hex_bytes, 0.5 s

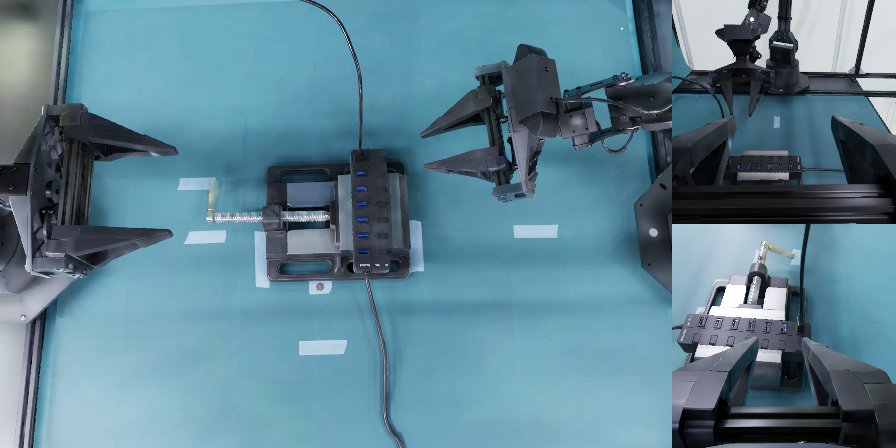R 92 659 238, -91 42 -8, -9 -2 100, 33. L -182 503 145, 100 4 1, 2 -2 -100, 70. Camera 799, -4 98 22, 100 4 0

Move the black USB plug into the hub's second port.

6F68899A782E70E7FE8AD800800800800800800000
